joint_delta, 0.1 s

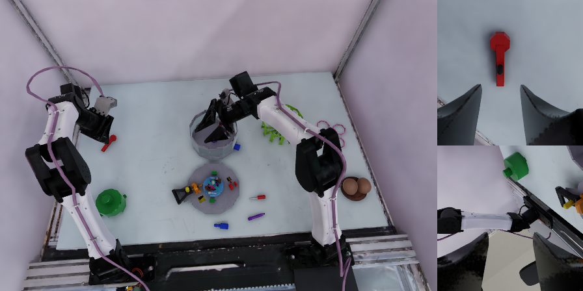R joints 25 122 105 -41 -54 56, 368 32 195, -6 86 -50, -29 -50 -82, 46. L joints 15 131 112 -59 12 45, 463 419 62, 27 -16 -95, -52 -85 0, 41. Camera -91 5 923, 49 -2 -87, -7 -100 -1

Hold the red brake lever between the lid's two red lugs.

R500500500500500500501 L500502495503499503501
